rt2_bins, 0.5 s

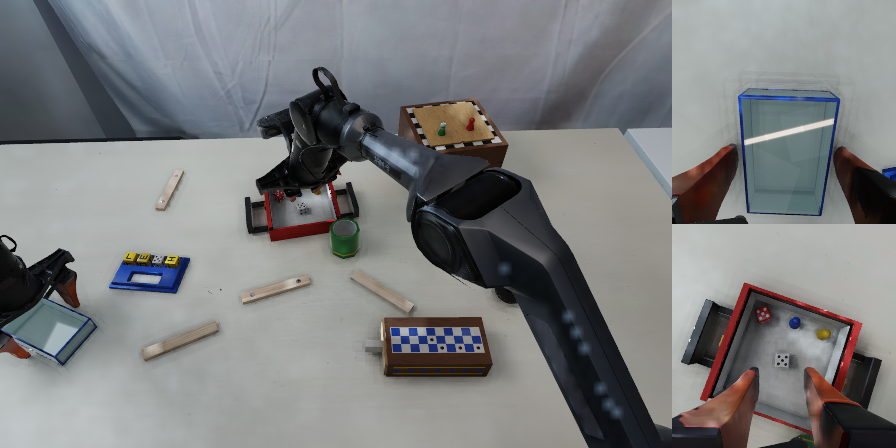R 490 20 73, 36 18 -91, 46 -89 0, 33. L 270 394 25, -1 0 -100, 90 -43 -1, 81. Camera -75 -37 592, 68 0 -73, -3 -100 -3

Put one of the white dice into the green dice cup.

0 131 130 109 128 128 125 173 129 129 158 128 128 128 46
